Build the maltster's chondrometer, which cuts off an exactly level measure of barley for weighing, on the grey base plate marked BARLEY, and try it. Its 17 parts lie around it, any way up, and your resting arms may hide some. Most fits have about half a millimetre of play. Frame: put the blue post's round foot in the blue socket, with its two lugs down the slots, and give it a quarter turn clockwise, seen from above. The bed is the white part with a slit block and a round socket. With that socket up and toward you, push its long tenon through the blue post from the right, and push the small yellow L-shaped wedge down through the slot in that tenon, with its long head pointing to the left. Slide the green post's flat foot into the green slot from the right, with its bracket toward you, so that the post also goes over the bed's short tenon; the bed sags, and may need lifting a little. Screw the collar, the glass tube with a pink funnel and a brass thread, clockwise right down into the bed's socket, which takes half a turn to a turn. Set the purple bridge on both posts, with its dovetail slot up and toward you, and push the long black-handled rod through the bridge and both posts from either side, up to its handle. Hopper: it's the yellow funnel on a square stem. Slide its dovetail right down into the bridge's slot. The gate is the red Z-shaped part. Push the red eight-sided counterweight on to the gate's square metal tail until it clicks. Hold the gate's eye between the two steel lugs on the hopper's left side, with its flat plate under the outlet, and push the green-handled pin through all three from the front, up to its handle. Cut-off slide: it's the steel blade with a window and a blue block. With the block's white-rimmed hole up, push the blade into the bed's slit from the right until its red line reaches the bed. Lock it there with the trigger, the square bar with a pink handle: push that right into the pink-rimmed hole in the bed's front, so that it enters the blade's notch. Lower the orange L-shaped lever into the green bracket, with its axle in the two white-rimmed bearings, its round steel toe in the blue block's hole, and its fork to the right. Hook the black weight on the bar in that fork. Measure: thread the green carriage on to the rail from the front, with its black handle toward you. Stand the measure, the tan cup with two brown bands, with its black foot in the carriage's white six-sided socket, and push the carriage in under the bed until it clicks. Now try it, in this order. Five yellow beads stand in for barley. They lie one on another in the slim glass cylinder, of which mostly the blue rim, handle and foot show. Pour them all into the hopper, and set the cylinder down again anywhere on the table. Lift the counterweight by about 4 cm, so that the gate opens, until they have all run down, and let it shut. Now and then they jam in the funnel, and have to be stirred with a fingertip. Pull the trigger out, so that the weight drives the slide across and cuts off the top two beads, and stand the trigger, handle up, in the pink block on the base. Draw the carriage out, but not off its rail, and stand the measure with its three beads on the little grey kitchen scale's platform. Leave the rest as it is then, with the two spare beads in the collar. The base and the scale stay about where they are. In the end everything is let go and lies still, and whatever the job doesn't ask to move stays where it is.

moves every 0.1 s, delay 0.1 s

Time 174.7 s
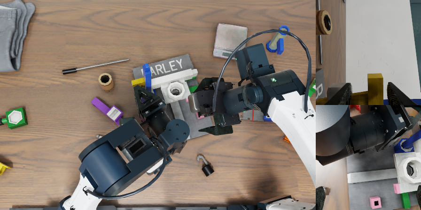C572 R527688305434575501483483597091 L487700327444501583503400503035

hold
R510503503498508497467
R521507506496516495467
R529510507494522494484
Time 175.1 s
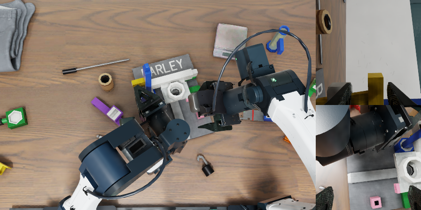C572 R530689306435576504490486599059 L487700327444501583503400503035

R534511507494526493500
R534511506494527493500
R533511505494527493500
R534512505493528494500
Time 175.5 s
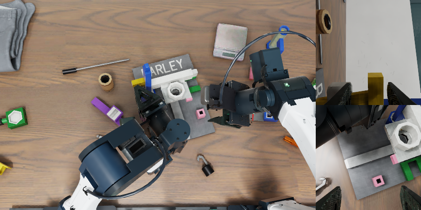C572 R538691308441580514511491599059 L487700327444501583503400503035

R534512506493528494500
R534512506494528494500
R534512505495528494500
R535512505495529495500
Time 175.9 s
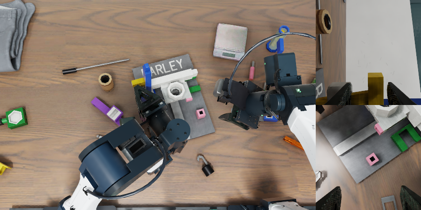C572 R547695310450584523537496593059 L487700327444501583503400503035

R535511505495529495500
R535511505495529496500
R535512504496529496500
R535512504496530496500
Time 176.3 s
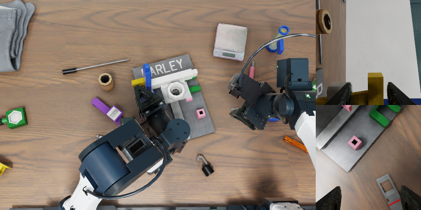C572 R558698313462587533564499577059 L487700327444501583503400503035

R535511503496530496500
R535511504497530497500
R536511504497530497500
R536511503497530497500
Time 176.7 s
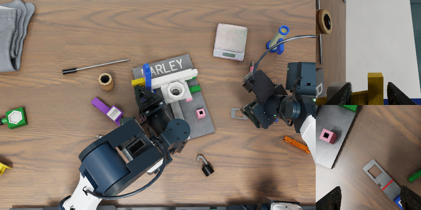C572 R566701315473588538581499559059 L487700327444501583503400503035

R536511503498530497500
R536512503498530497500
R537513502498530498500
R537514502498531498500
